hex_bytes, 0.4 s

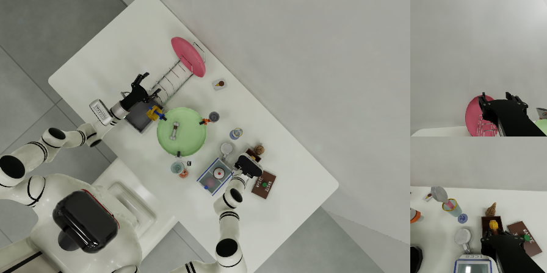R 193 1298 -18, 32 88 35, 76 -1 -65, 21. L -182 1142 277, 76 -29 58, 60 -1 -80, 67. Camera 1354, 1 100 7, 100 -1 0

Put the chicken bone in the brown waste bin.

7ED81780A81B7F3806779800800800800800800000
